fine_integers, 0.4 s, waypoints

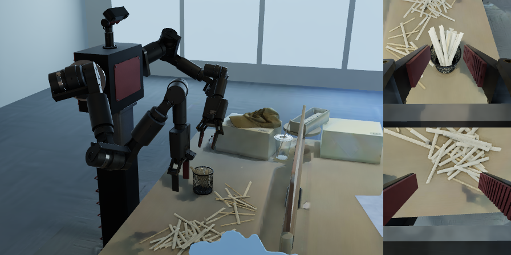R 446 -434 181, 0 2 -100, -1 -100 -2, 86. L 422 -78 192, 0 -68 -73, -100 -1 1, 51. Camera 943 -1675 885, -32 88 -34, 94 35 0
44588,-43374,18127,-31200,177,-35,8560,42171,-7802,19177,17873,-17686,6956,5114

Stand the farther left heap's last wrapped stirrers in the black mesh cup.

44597,-43386,18129,-31204,186,-38,8560,42483,-3143,23871,18723,-18720,5908,5162
